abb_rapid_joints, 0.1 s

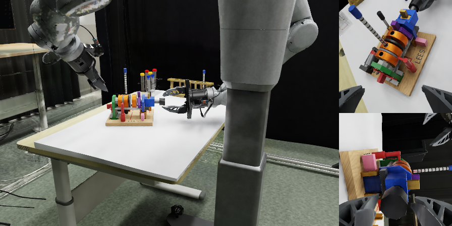R joints -118 -57 71 -80 -66 -13 -44, 324 -205 79, 89 45 -7, 12 -8 99, 42. L joints 22 -65 -1 -60 -15 -22 -54, 479 -26 167, -7 -67 -73, -76 51 -40, 65. Camera -139 736 389, 41 -85 -32, -90 -43 0
T_ROB_R: MoveAbsJ [-118.0,-56.7,70.8,-80.2,-66.4,-12.6,-43.9], vmax, fine, tool0;
T_ROB_R: g_MoveTo 42.1;
T_ROB_L: MoveAbsJ [22.3,-64.8,-1.3,-59.7,-14.7,-21.6,-53.9], vmax, fine, tool0;
T_ROB_L: g_MoveTo 65.1;

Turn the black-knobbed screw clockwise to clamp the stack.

T_ROB_R: MoveAbsJ [-118.0,-56.6,70.7,-80.2,-66.4,-12.6,-43.7], vmax, fine, tool0;
T_ROB_R: g_MoveTo 36.2;
T_ROB_L: g_MoveTo 66.4;
